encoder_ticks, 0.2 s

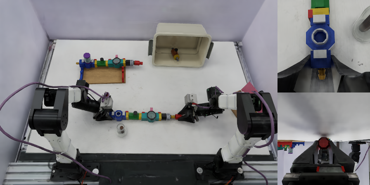R joints 0 99 39 -23 -66 -83, 251 -163 28, 5 91 -40, -100 5 -1, 25. L joints -2 102 46 -33 60 88, 260 168 24, -3 -86 -50, -100 3 1, 30. Camera -184 49 954, 52 -1 -85, -1 -100 1
2048,3174,2488,1784,1299,1106,25,2027,3212,2576,1668,2727,3054,30

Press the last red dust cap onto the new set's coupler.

2070,3166,2473,1843,1304,1164,0,2027,3212,2576,1668,2727,3054,0
